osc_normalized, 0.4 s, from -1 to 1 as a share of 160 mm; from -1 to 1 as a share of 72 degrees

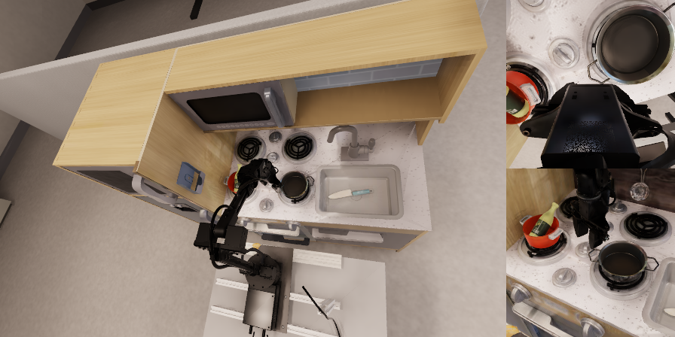R 275 11 163, 1 5 -100, -37 -93 -5, 35. Camera 5 -249 940, 36 37 -86, 16 -93 -33

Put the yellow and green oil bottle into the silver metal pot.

[0.062, 0.601, -0.005, -0.034, -0.020, 0.163, -0.57]
